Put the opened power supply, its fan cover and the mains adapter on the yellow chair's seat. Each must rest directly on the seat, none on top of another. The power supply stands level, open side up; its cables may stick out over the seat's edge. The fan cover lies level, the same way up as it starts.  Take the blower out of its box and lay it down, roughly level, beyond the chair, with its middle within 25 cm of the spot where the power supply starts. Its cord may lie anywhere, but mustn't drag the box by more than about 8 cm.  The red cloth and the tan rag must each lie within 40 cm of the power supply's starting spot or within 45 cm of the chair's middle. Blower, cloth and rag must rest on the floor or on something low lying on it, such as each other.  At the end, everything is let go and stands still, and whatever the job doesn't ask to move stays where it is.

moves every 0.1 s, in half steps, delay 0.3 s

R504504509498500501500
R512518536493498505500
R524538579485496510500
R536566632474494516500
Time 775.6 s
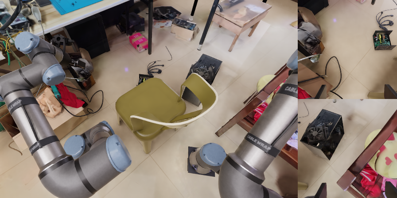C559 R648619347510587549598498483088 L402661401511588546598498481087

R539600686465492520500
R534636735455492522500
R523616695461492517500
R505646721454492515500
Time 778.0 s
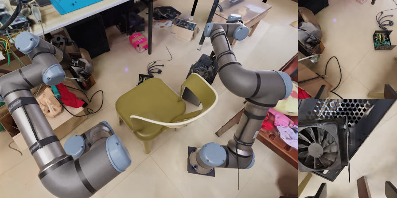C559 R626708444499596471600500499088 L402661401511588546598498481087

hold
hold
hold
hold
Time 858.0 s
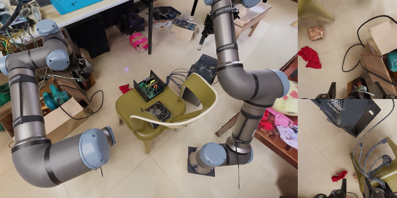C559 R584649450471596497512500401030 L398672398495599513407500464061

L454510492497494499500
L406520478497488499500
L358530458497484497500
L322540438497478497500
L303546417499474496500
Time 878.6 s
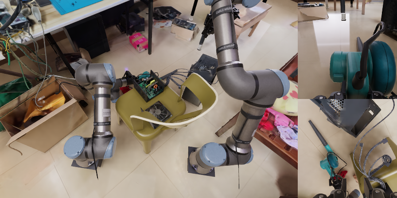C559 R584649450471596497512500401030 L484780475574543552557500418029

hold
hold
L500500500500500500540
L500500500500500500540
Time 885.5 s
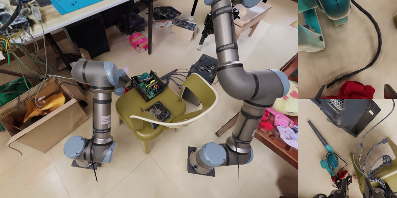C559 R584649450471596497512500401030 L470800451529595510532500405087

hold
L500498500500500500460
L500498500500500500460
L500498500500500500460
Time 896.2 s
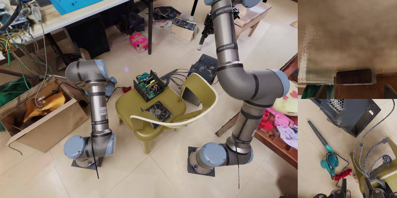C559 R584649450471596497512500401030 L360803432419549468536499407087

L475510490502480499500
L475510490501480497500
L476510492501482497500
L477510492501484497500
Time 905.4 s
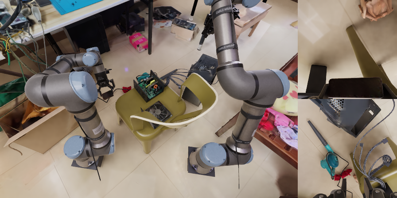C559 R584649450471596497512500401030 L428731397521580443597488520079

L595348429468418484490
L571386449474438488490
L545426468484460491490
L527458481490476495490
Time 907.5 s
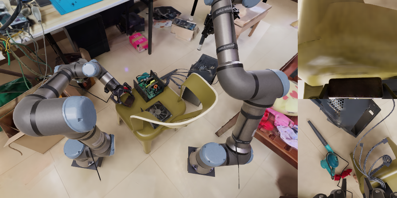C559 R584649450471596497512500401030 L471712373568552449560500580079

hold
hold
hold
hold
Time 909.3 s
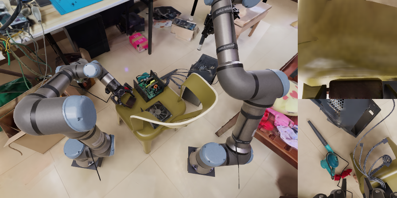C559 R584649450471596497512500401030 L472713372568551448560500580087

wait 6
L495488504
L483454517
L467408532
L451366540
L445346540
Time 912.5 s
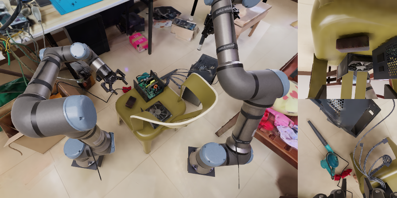C559 R584649450471596497512500401030 L463689379568552448560500580087

done
